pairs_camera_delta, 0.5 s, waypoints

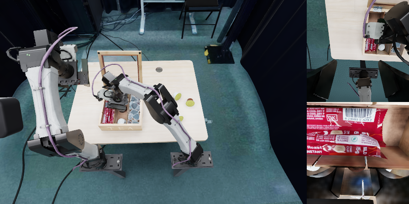R -185 28 941, -32 49 81, -1 -86 52, 53. L -322 -76 677, -3 3 100, 100 -6 3, 87. Camera 866, 0 -50 -87

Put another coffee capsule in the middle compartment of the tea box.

R: position x=+5 y=-45 z=-68 rotation rx=+0.3 ry=-0.2 rz=+1.2 grip=-1 | L: position x=+0 y=+0 z=+0
